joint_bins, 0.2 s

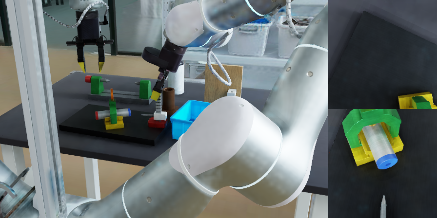R joints 21 -41 6 115 -36 47 -39, 540 -38 124, -2 37 -93, 99 13 3, 23. L joints -30 -31 18 98 36 21 -53, 524 168 198, 2 -1 -100, 36 -93 1, 43. Camera -563 -394 560, 88 27 -39, 29 -96 -1

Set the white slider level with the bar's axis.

103 130 143 131 146 148 103 71 119 118 127 130 124 130 96 132
